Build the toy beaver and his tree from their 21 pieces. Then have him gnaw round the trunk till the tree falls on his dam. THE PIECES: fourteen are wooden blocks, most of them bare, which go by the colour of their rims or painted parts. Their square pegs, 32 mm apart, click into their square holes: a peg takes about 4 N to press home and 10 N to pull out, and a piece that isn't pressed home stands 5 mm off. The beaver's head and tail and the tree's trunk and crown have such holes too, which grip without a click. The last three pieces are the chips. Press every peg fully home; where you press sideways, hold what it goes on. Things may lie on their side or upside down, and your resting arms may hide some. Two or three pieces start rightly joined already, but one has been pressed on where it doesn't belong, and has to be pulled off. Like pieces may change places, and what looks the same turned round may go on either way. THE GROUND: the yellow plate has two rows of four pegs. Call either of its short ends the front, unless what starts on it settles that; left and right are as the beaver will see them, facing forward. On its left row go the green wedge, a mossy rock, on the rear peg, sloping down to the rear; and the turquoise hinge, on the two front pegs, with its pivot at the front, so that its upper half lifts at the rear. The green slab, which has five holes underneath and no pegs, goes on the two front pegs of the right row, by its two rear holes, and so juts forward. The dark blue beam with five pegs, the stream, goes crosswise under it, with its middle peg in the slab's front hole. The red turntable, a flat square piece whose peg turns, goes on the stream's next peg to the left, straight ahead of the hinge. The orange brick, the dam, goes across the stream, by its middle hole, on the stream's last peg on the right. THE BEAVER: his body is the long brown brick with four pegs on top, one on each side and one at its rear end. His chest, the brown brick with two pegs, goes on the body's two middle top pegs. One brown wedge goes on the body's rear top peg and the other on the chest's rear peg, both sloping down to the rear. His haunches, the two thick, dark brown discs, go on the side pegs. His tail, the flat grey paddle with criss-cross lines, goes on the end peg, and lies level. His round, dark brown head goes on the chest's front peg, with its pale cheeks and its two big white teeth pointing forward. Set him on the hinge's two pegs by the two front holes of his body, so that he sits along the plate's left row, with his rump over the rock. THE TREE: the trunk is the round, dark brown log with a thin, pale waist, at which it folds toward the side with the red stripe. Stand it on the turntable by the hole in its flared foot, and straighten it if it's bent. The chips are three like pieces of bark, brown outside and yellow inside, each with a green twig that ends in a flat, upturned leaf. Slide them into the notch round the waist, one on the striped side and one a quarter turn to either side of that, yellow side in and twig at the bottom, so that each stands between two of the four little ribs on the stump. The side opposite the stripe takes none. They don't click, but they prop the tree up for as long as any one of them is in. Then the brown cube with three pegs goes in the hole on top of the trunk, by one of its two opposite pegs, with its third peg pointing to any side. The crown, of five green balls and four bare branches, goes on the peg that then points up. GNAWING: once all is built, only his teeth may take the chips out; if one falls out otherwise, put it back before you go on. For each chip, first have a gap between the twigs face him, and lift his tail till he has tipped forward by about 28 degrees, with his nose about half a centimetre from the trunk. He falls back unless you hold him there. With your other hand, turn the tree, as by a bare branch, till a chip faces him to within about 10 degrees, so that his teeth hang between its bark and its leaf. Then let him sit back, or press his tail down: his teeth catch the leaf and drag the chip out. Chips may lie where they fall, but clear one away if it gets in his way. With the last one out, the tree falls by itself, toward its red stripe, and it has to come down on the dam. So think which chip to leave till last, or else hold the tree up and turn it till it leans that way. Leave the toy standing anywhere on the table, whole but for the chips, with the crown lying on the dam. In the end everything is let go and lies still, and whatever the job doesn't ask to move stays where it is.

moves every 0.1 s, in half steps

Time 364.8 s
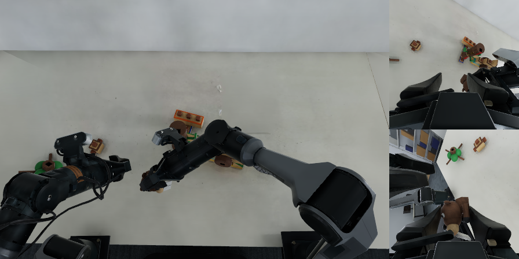C565 R472674291425558469539578549055 L453663298531583545590459514055

R500500496 L465520468459418442500
L484514472462422437500
L495510476465424432500
L519504479467430425500
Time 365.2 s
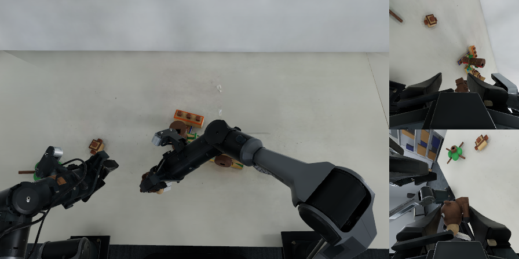C565 R472674290425557467538578549055 L448665295538580547555440558055

L539502481466436418500
L566510473465464429500
L583522465464490442500
L571524476476502465500
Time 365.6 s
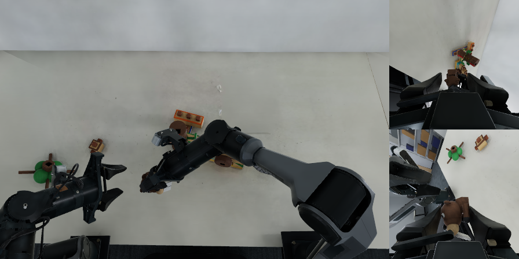C565 R472674290425557467538578549055 L458667291556570543519438576055

L550528494485502482500
L527522509493498492500
L517518510496498495500
L510512506495498497500
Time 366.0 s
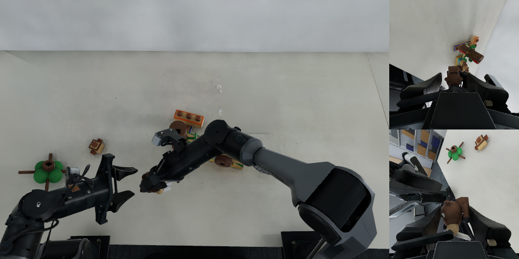C565 R472674290425557467538578549055 L462669291560569541516439578055

L506508501495498497500
L504506500494498499500
L504506498494500499500
L504504498494500499500
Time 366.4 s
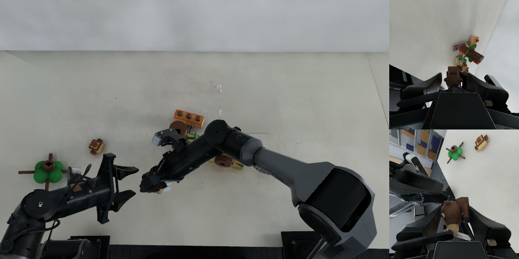C565 R472674290425557467538578549055 L463670292560568542515439578055

L502504497
L502504497
hold
hold
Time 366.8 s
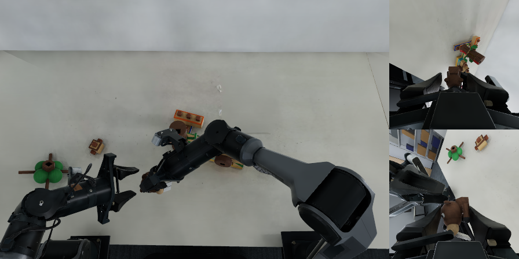C565 R472674290425557467538578549055 L463670292560569540515441579055

hold
hold
L507510504
L513520510497502501500
L519528515
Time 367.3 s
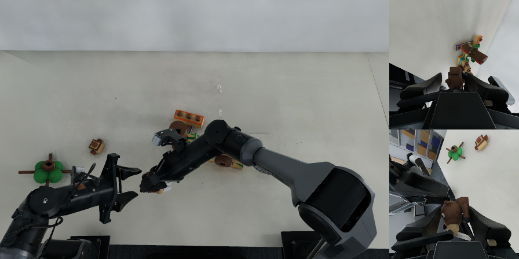C565 R472674290425557467538578549055 L465672292560570538518442580055

L521530519
L521526519
L519524520
L515518518
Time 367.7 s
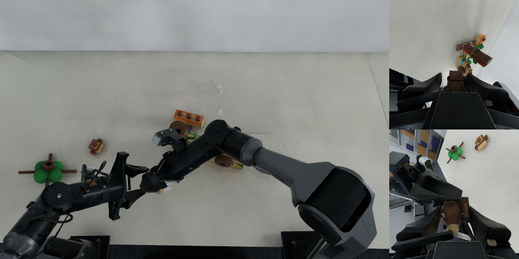C565 R472674290425557467538578549055 L468677294561570537517443580055

L511516513
L506508510
L501504505
L500502504
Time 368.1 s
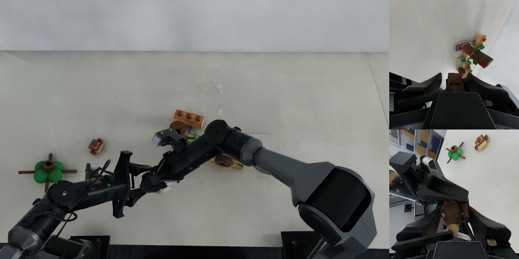C565 R472674290425557467538578549055 L470678296561570538516443580055

hold
hold
hold
L497502501502498501460
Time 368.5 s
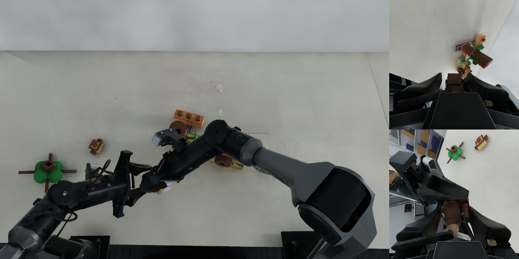C565 R472674290425557467538579549055 L469678296560570539516442580048

L497500501500498500460
L500500500500500500460
L503496499501500498470
L503496499501500498470
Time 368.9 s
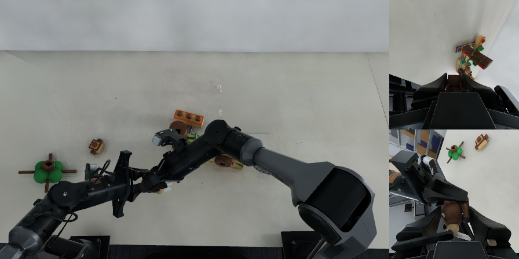C565 R472674290425557467538579549055 L469679296560570539516442580030

L501498498500500500470
hold
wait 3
R499500502500500500515
R499500502500500500515
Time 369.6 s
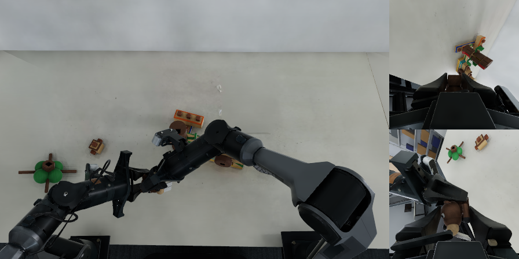C565 R472674290425557467538579549062 L469679296560570539516442580030

R499498502500500500513
hold
hold
hold
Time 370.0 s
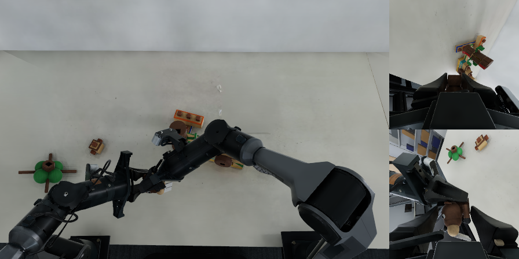C565 R472673290425557467538579548069 L469679296560570539516442580030

hold
R517490507
R533480514
R570464519507500495500
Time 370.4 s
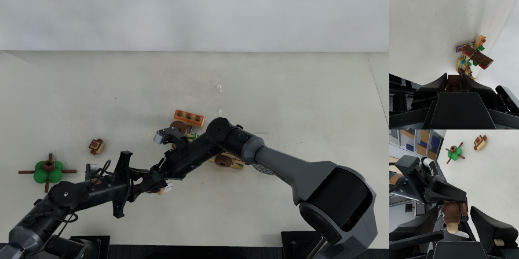C565 R474672292425557467539579548069 L469679296559570539516442580030

R603452522518498489500
R645462517540500475500
R675480508555500460500
R690494510569504452500 L505500496502510504490
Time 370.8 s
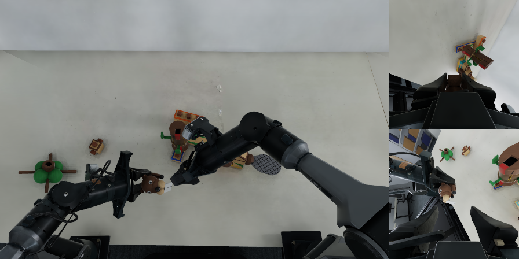C565 R496665294433572482547560564069 L469679296559570539516442580030

R695500522580508449500 L509500492506522510490
R689496533584512451500 L518502485514544520490
R680488544586516455500 L525504477519562527490
R655482543578516464500 L528510468523584536490
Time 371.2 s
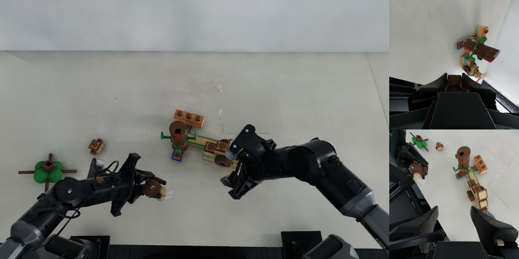C565 R523663297452586516559518579069 L471679294559573533534440573030

R634478540571514469500 L526514462527598541490
R596480530551510479500 L517518462528606544490
R570482522539508484500 L511522465528608544490
R539490516523506492500 L502526469526608543490
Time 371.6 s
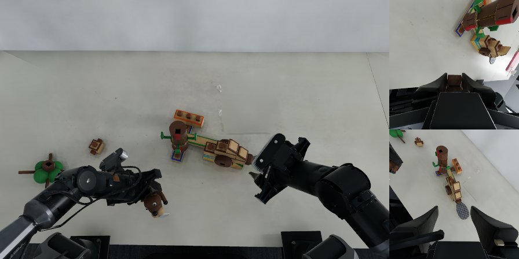C565 R541660301466582546563484576069 L474683288551586509582449526030

R522496510514504496500 L497526473524610542490
R509498508507502500500 L490528481523612541490
R508498507507502500500 L486528488522612542490
R506498506506502501500 L482530494520612541490
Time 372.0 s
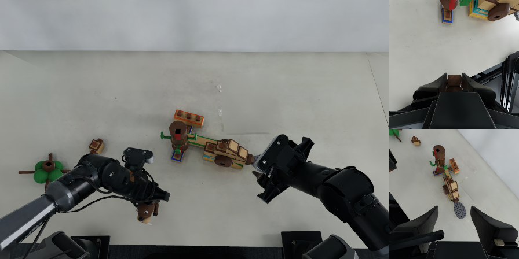C565 R542659302467581548563481575069 L473688285530595495589470465030

R506498506506502501500 L480532502517610542490
R504500505 L480536511515610543490
L480538519512610544490
L480552523506606545490
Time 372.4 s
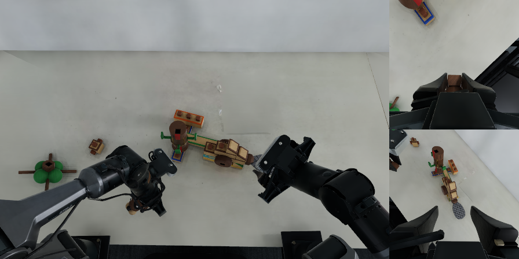C565 R543659302467580550564480574069 L470694287501600493556493418030

L480564527504602546490
L483580518501572535490
L487590511498544524490
L496576507499522509490
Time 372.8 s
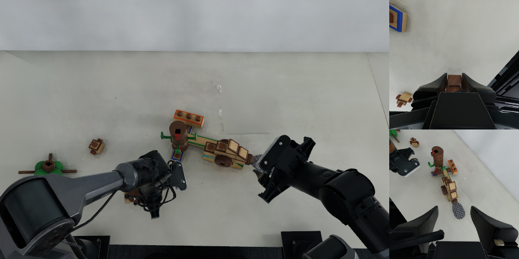C565 R543659302467580550564480574069 L467707290480598495523500403030

L498562499501510503490
L498536496
L497518494
L497508494
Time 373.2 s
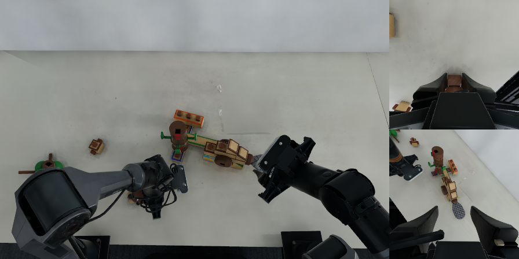C565 R543659302467580550564480574069 L467713290480598496520500402030

L495506493
L495506493
L495506493
L496504495
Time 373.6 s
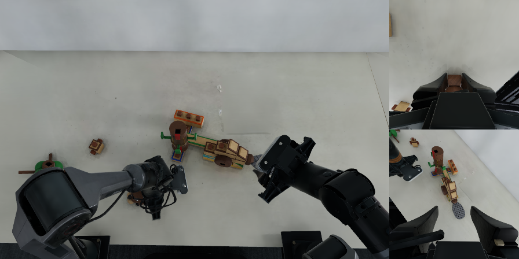C565 R543659302467580550564480574069 L467713290480598496519500402030

L498502496
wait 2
L498502499499500502515
L497502498497500501515
L498502499497500501513
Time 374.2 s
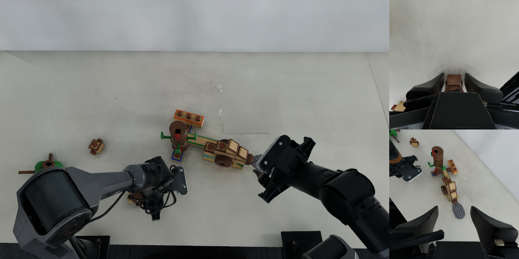C565 R543659302467580550564480574069 L467713290479598496519500402044

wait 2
L501498503
L507480504
L513462505503500499500
L519424507504498498500
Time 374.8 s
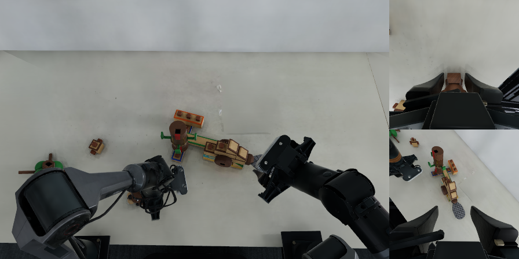C565 R543659302467580550564480574069 L467711290478597496519500402044

L523394509504496493500
L521362528514486480500
L514346547522474466500
R488486505502496501500 L498336564533464454500
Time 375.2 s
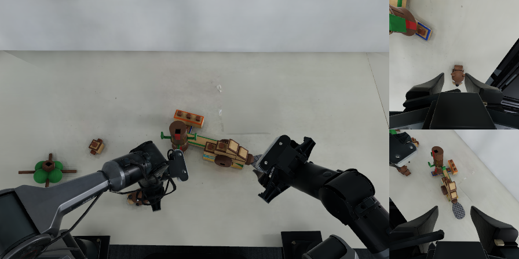C565 R543659303467580550564480574069 L470690295490599504528506404044

R475474511505492503500 L485334570540460451500
R444460521504482505500 L470332561544460452500
R414450529506472506500 L459330550547460451500
R373462528501458503500 L448330535550460453500
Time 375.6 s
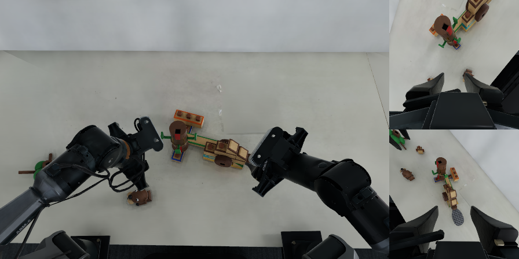C565 R535653306461578549558479579069 L464664305513595528552518416044

R345476524498448503500 L440330523552460454500
R329500512493444500500 L436336507552462458500
R326518501491444499500 L436344495550466462500
R331538486489444498500 L444368484544472468500
